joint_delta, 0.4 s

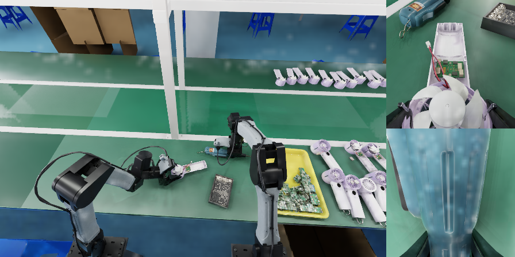R joints 9 133 109 -67 0 -74, 437 -239 18, -2 -1 -100, 99 -11 -2, 31. L joints -26 110 36 42 40 22, 321 36 31, 31 -86 -42, -94 -34 1, 63. Camera -57 -54 832, 63 2 -78, 5 -100 1

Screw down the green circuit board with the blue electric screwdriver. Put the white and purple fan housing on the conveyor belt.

R500484564423497500469 L500500499502500500469
